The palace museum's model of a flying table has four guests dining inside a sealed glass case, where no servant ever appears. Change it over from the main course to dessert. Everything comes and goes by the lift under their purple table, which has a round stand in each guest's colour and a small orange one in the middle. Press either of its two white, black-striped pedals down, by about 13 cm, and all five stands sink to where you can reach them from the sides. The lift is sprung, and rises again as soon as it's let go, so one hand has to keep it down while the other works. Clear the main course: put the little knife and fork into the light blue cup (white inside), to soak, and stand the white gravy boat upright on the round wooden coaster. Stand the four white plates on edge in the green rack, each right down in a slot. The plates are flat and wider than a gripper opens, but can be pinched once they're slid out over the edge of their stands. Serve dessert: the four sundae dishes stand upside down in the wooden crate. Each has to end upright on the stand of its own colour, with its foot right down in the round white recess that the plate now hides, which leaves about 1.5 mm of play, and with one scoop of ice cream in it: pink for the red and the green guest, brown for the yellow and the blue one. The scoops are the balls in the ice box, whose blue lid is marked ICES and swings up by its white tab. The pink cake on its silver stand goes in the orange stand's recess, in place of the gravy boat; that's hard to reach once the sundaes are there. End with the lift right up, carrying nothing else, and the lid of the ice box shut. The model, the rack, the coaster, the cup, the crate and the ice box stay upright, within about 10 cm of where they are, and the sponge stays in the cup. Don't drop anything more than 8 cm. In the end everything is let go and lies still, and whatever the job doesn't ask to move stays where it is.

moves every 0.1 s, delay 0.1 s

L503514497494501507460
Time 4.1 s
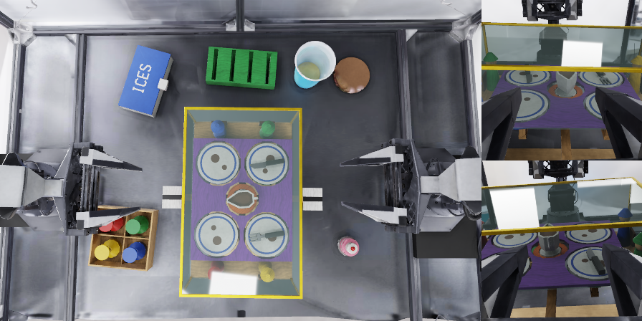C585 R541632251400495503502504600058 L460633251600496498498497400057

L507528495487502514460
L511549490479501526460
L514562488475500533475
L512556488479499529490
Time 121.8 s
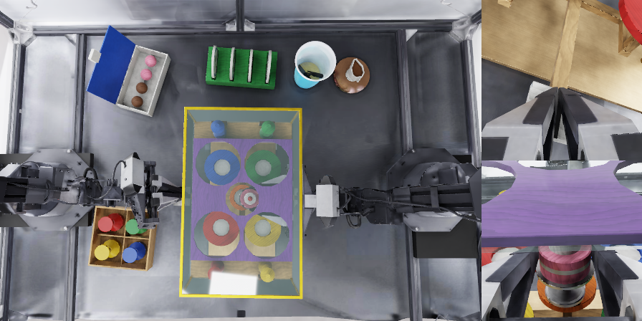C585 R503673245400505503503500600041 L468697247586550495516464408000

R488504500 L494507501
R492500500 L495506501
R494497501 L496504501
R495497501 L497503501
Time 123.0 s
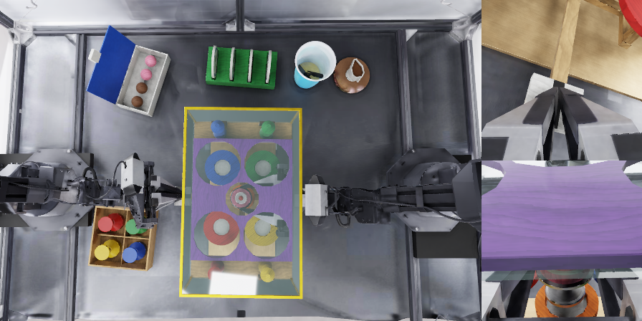C585 R499674245400505503503501600041 L466699247585552494516465408000

hold
R501502500
R503504500
R503505500
R503506501
R503507500
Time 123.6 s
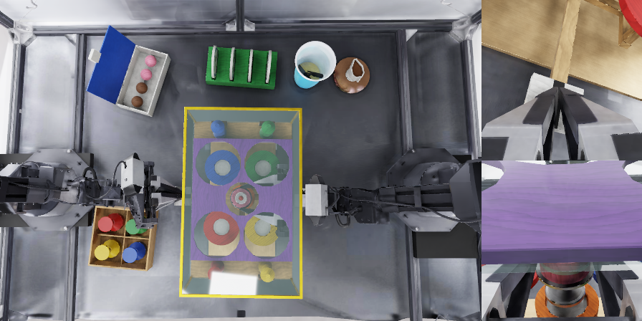C585 R499674245400504503503501600041 L466699247585552494516465408000

R503508501
R503507501
R503507501
R503506500
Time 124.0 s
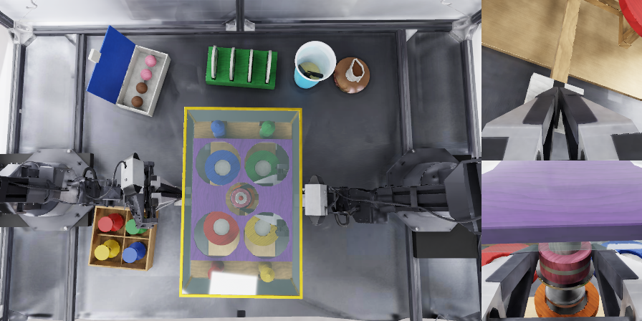C585 R499676245400503503503501600041 L466699247585552494516465408000

R503505500
R503504501
R503504501
R503504500
R503504500
R503504500
R503503501
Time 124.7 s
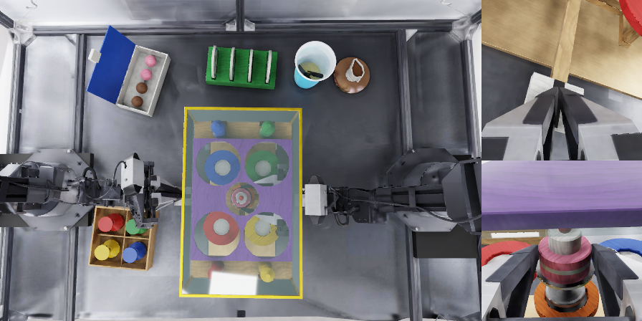C585 R500676245400504503503501600041 L466699247585553494516465408000

R502502500
hold
hold
hold
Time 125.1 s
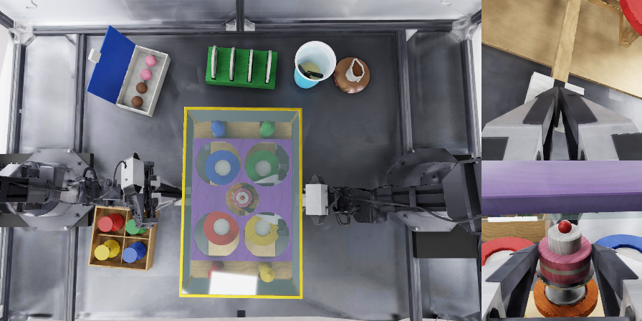C585 R500677245400504503503501600041 L466699247585553494516465408000

R500500500500500500518
R500500500500500500518
R500500500500500500513
hold
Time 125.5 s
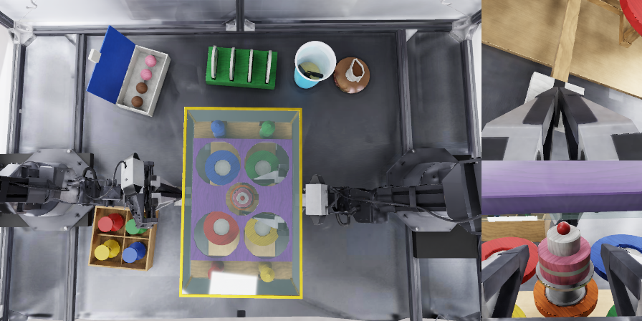C585 R500677245400504503503501600057 L466699247585553494516465408000

hold
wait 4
R510499500
R520498500
R530494500
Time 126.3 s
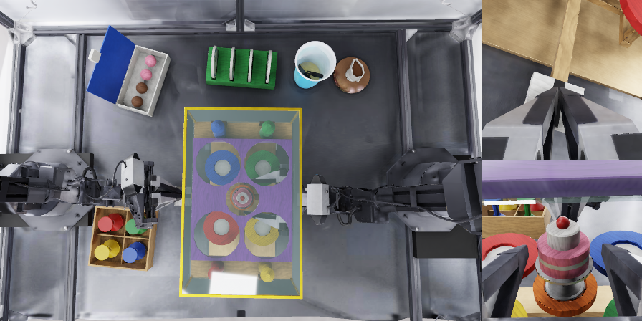C585 R502678246400506503503500600057 L466699247585553494516465408000

R535491499
R548490499
R558490502
R549493520
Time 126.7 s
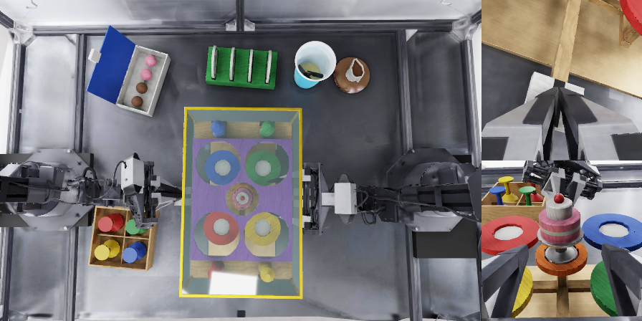C585 R516676246400505503503500600057 L466699247585553494516465408000

R536495537
R519498553
R508498554
R503499543 L500487501500499498500
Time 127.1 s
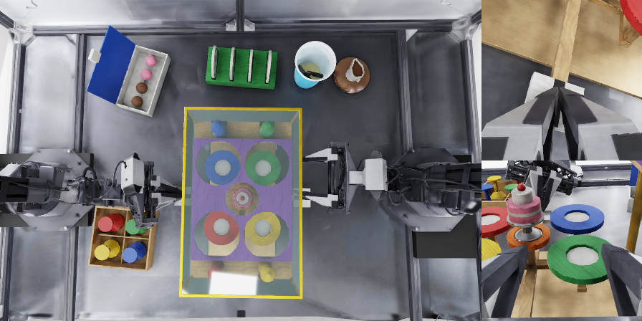C585 R528675259400504504504501600057 L466699247585553494516465408000

R500499533 L500474501500499497500
R498500516 L500461500500500495500
R497501507 L501454498500501494500
R497500501 L501451498500501493500
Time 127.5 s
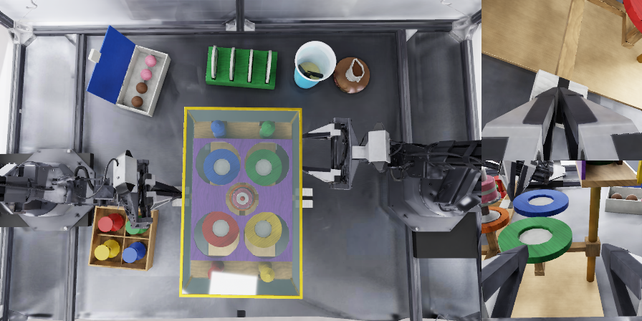C585 R529675269400504504504501600057 L465691248586551496517464408000

R497500500 L504448497500501492500
R497500501 L506452497500501492500
R497500501 L507457497501502493500
R498500501 L507464496501502494500
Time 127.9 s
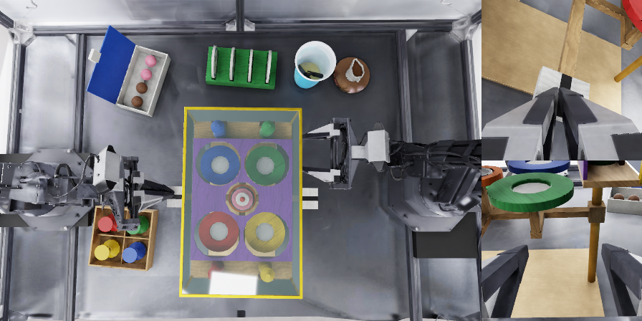C585 R529675269400504503503500600057 L463678248589546496515462409000

L507468496501502495500
L504469496500502496500
L501469496500502496500
L488469489505507502540
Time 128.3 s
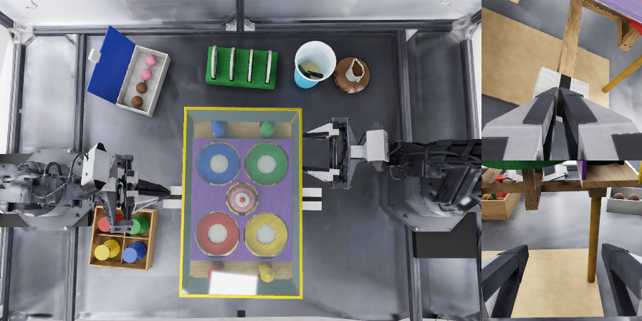C585 R529675270400504503503501600057 L463669248590543495514462409000

L477469481511512507540
L474483465516522516540
L475497455519530523521
L476506451519533529509
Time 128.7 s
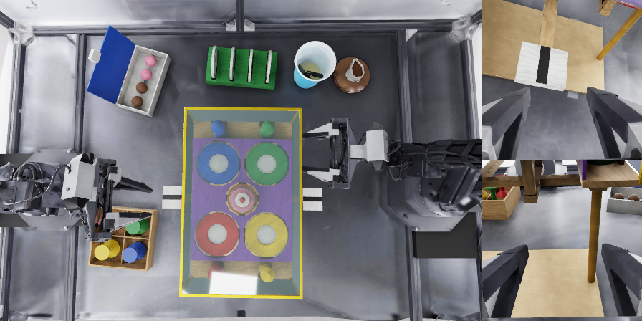C585 R529675270400505503503501600057 L454665242581558489503476403047

L477508451518532531500
L476510451518531533500
L476509453518531533500
L475510455519531532500
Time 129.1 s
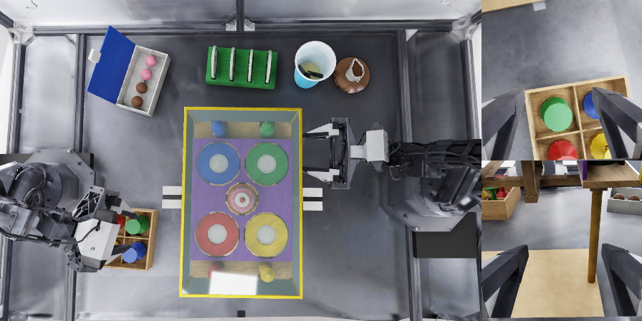C585 R529675269400504503503501600057 L443672227544588482472494404052

L475511457520530531500
L480516463516525524500
L485521470512520517500
L494522481506512508500
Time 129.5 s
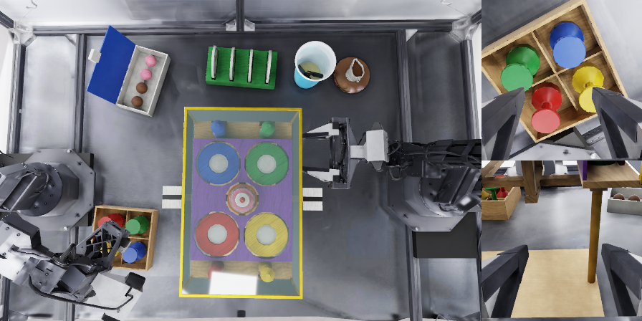C585 R529675269400504503503501600057 L433679216504600497443500418052

L500520488502506502500
L503510491499503499500
L502504493
L502499494
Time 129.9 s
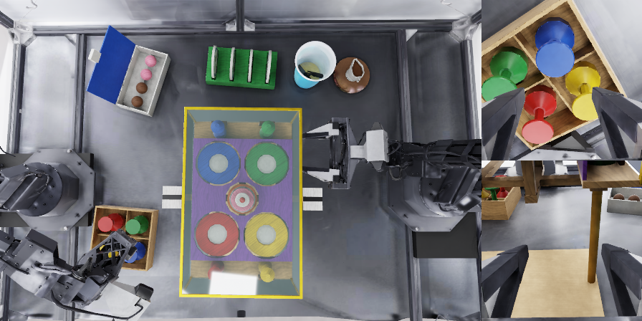C585 R529675269400504503503501600057 L432686213498600501439500421052

L502498494
L502498495
L502497494
L501497495
L502497496
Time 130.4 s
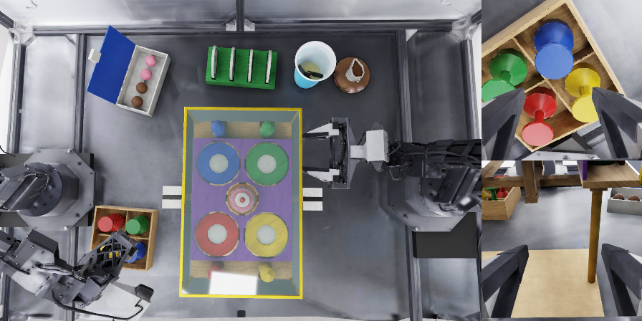C585 R529675269400504503503501600057 L432686213498600501438500421052

L502497497
L503498498
L501499499
L501499499
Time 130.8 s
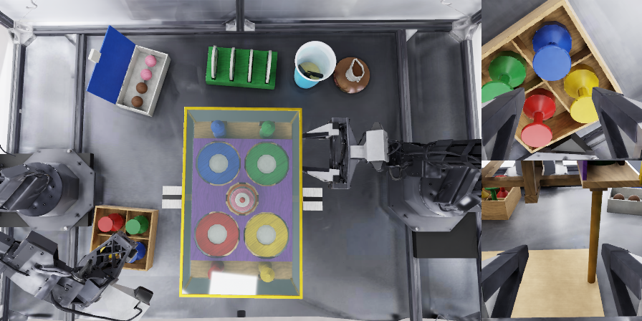C585 R529675269400504503503501600057 L432686212499600500437500422052

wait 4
L502510500
L505520502
L504527503
L501528505
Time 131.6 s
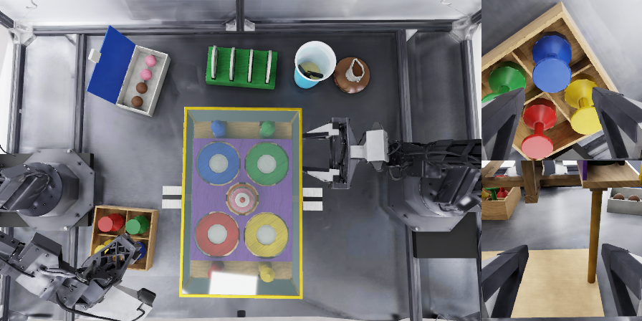C585 R529675269400504503503501600057 L434689211500600499436500423052

L499526506
L498523506
L497515505
L497509505
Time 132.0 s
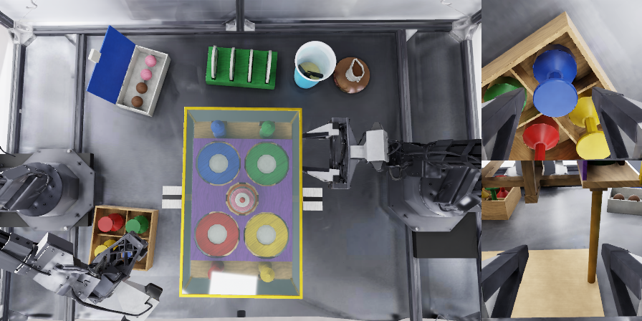C585 R529675269400504503503501600057 L435696211500600499436500423052

L497505505501499501492
L496505506501499501492
L496504505501499501484
L496503505501499501484
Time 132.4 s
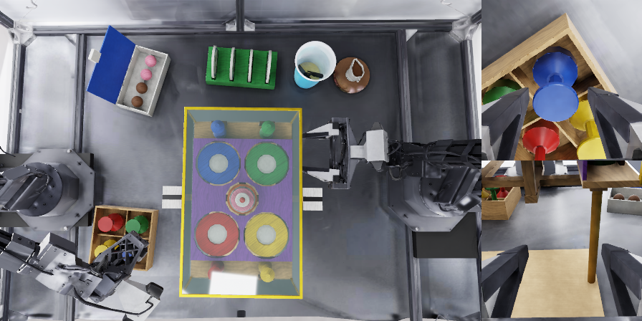C585 R529675269400504503503501600057 L435697211500600499436500423043

L498502504500499501484
L499502503500499501484
L499502503501499501492
L499501502501500500492
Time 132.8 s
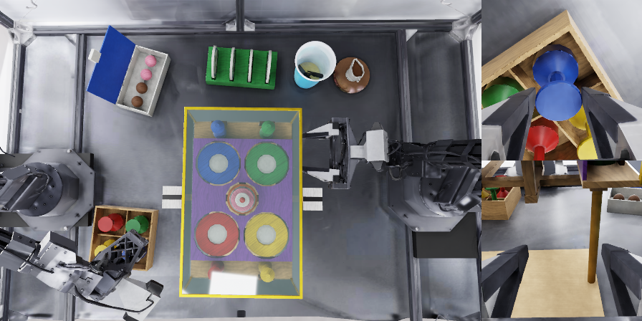C585 R529675269400504503503501600057 L435698212500600499437499422035

L498501503501500500492
L498502503
L499501502
hold
L499501502
hold
L499501502
L499501502
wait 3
L499501502
R505489511500505505500 L499492502
R510478521499510510500 L499483502
R515460538500513517500 L500474501
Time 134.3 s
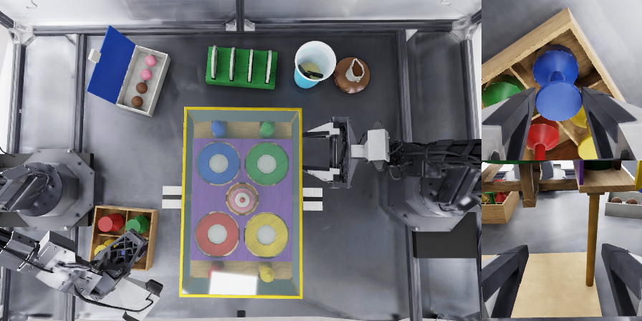C585 R529673271400501506506501600057 L434697213499600500437499422035

R518448549500515522500 L503466498
R512441555501511523500 L504455497
R504437554504505523500 L504447497
R495437554506498520500 L506440506495497493490
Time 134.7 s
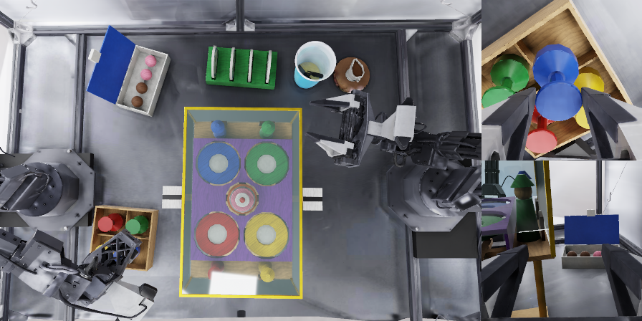C585 R533656287405477520520504598057 L433686213498600501437500422035

R489437553507494519500 L507437514491493488490
R484439552506491518500 L511438532487487479490
R481441550504489518500 L513441544486482473490
R477448539503490515500 L516451557489477468490
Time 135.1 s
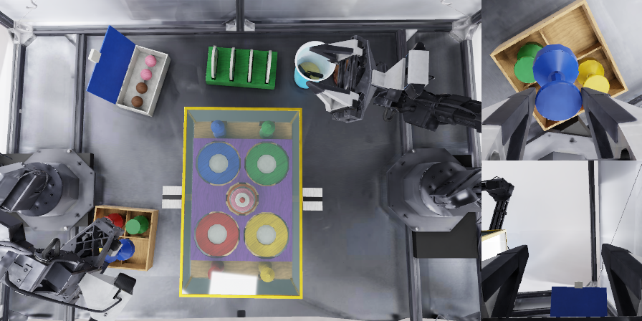C585 R530634305412454511511502599057 L436666221515598491446500416035

R475456528502492512500 L518461564493475467490
R475467515501495507500 L521469568499473467490
R474474505501498503500 L523475571502471468490
R483484501 L523479571506472469490
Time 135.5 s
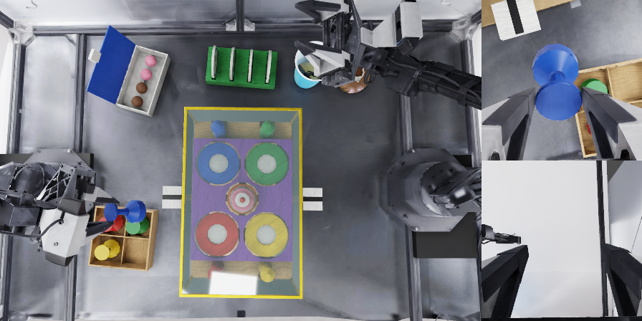C585 R522621315418443503503501600057 L442652243555583494477508403035

R491491501 L523480573508472471490
R498494502 L523479573511475472490
R499494503 L523478573513477473490
R500495503 L526477572514481473490
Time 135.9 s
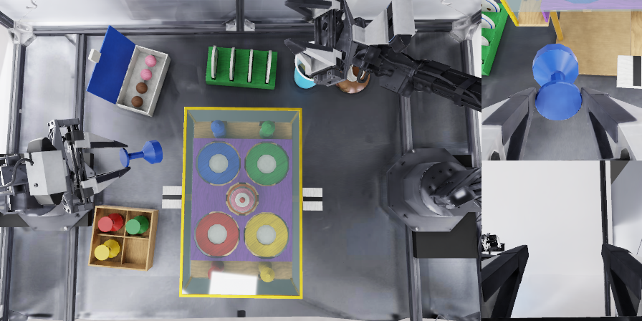C585 R519619314418444502502501600057 L451646269578558524516519403035

R500495503 L528477570515485473490
R500496502 L537476564513494472490
R500497501 L544476557512501471490
R500498500 L553475546506512469490
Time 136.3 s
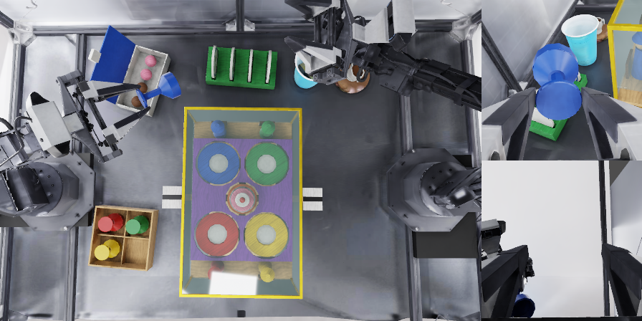C585 R518618315418443502502501600057 L461638293586523545540524412035

L558473539503519467490
L560468532500524464490
L559465528498527462490
L553465523497527461490
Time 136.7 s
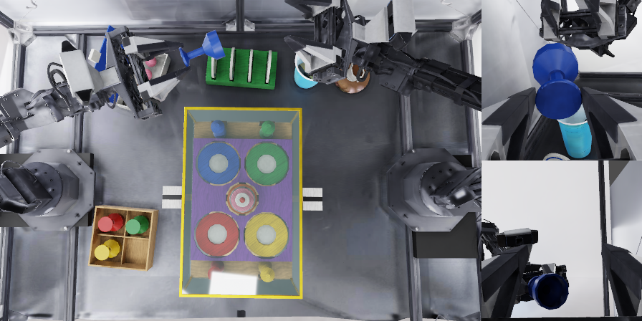C585 R518618315418443502502501600057 L482631307596487526528510404035

L547466521497525461490
L534473513499519469490
L523478507500513476490
L513483500501508486490
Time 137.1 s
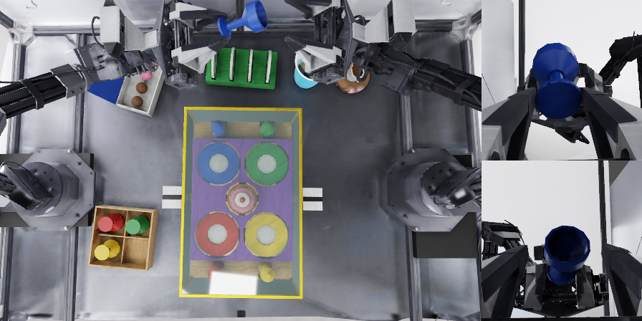C585 R518618315418443502502501600057 L497623315587451504503499400035

L506487496501504492490
L502489496501502496490
L502489496501501497490
L502489496
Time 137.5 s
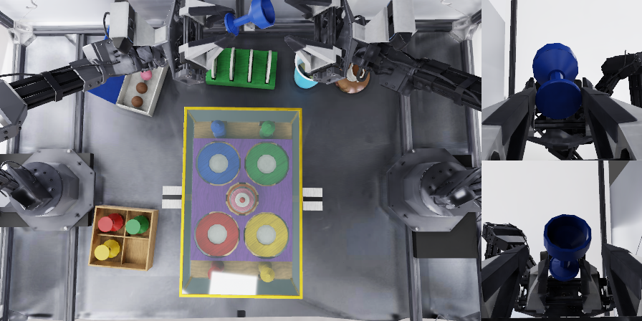C585 R518618315418443502502501600057 L499622315583445500499498400035

L502489496
L501492497
L500494497
L499495498
